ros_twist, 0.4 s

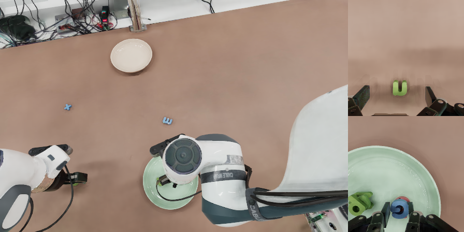R 201 -29 40, 0 0 -100, 22 -98 -1, 30. L 264 357 15, 0 0 -100, -9 -100 0, 84. Camera 141 1 747, 38 -8 -92, -22 -98 0

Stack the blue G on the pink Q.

right_twist: {linear: {x: 0.000, y: 0.000, z: 0.000}, angular: {x: 0.00, y: 0.00, z: 0.00}}
right_gripper: {position: 0.000}
left_twist: {linear: {x: -0.001, y: 0.000, z: 0.000}, angular: {x: 0.00, y: 0.00, z: 0.00}}
left_gripper: {position: 0.084}
